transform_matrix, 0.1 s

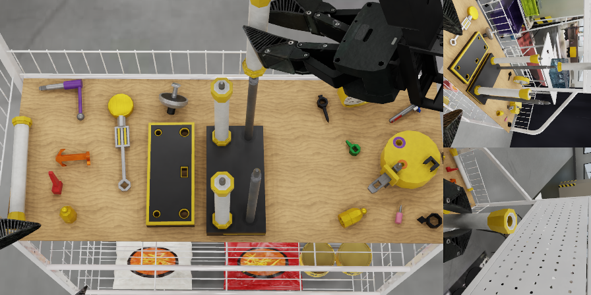R 629 -6 365, 45 80 -39, 87 -49 0, 18. L 421 210 186, 60 -72 -34, -77 -64 0, 94. Camera 238 30 1025, 35 0 -94, 1 -100 0
right matrix: 0.189 0.872 0.451 0.629 0.343 -0.489 0.802 -0.006 0.920 0.003 -0.392 0.365; gripper: 0.018
left matrix: 0.221 -0.766 0.604 0.421 -0.263 -0.643 -0.720 0.210 0.939 0.000 -0.343 0.186; gripper: 0.094

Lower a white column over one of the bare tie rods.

right matrix: 0.187 0.872 0.452 0.628 0.343 -0.489 0.802 -0.006 0.920 0.005 -0.391 0.359; gripper: 0.015
left matrix: 0.220 -0.766 0.605 0.421 -0.262 -0.643 -0.719 0.210 0.940 0.000 -0.342 0.186
